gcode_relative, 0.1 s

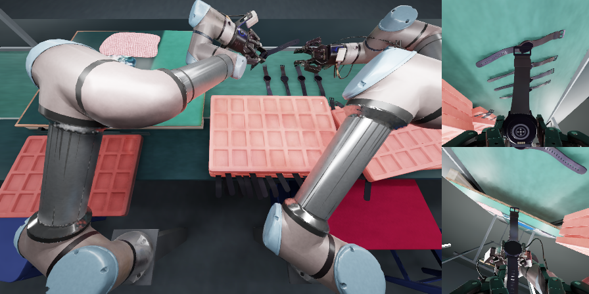R 733 -325 194, 4 100 -9, -92 0 -40, 42. L 755 -184 185, 6 -85 -53, 94 -12 31, 42. Camera 120 0 649, 40 0 -91, -1 -100 0

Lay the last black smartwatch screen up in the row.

T1 G91 G1 X0.0 Y0.0 Z0.0 A0.0 B0.0 C0.0 S42.0
T2 G91 G1 X-1.8 Y-3.4 Z3.1 A-1.5 B-0.5 C-0.6 S2.4
